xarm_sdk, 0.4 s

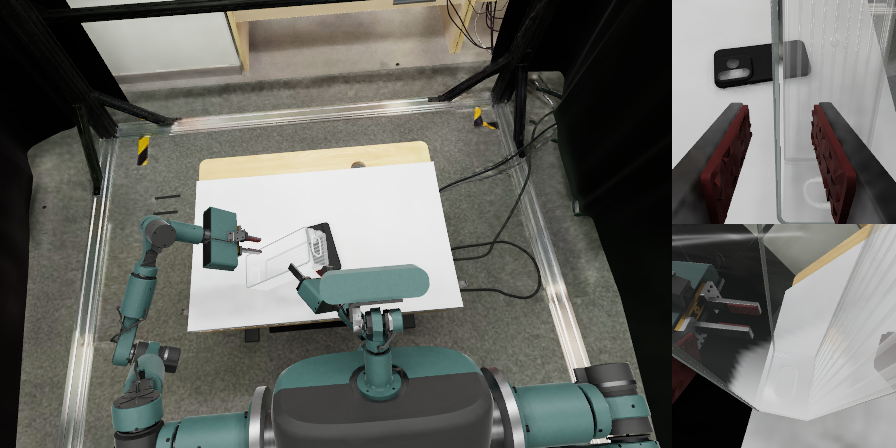R 379 129 207, 77 57 -29, 20 -65 -74, 76. L 462 259 183, 2 -73 -69, -100 -3 0, 25. Camera 32 56 1288, 39 -1 -92, -8 -100 -2
right.set_servo_cartesian([379.0, 129.3, 206.9, -111.3, -37.9, -40.0])
right.set_gripper_position(755)
left.set_servo_cartesian([461.7, 258.7, 182.9, 179.9, -46.7, -88.4])
left.set_gripper_position(252)

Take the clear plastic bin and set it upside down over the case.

right.set_servo_cartesian([377.8, 132.6, 212.3, -110.6, -38.1, -40.0])
right.set_gripper_position(348)
left.set_servo_cartesian([461.6, 262.0, 186.9, 179.8, -46.8, -88.2])
left.set_gripper_position(256)
